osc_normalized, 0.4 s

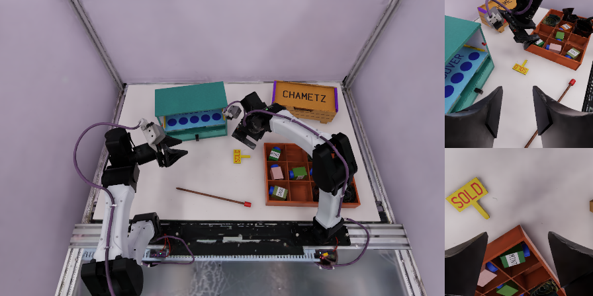R 374 -73 106, 36 22 -91, 84 -51 21, 88. L 235 185 262, 48 -87 -14, -87 -49 1, 43. Camera -159 29 954, 49 3 -87, 1 -100 -2

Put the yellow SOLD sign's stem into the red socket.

[-0.058, 0.241, -0.092, -0.126, 0.150, 0.342, -0.96, 0.000, 0.000, 0.000, 0.000, 0.000, 0.000, 0.03]
